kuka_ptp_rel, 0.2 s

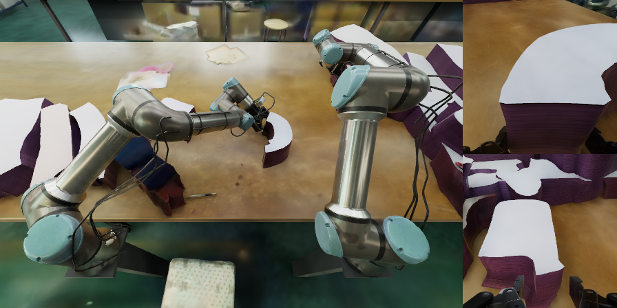R joints 83 -39 51 -93 -134 -77, 769 -623 155, -20 -67 -71, -96 29 0, 57. L joints 45 -25 53 -140 -134 -119, 588 -205 23, -32 -67 -67, -90 43 0, 88. Camera -112 -2 762, 58 0 -81, 0 -100 0

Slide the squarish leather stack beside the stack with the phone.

L: PTP_REL {A1 0.44, A2 -1.07, A3 0.45, A4 0.98, A5 -0.15, A6 0.55}
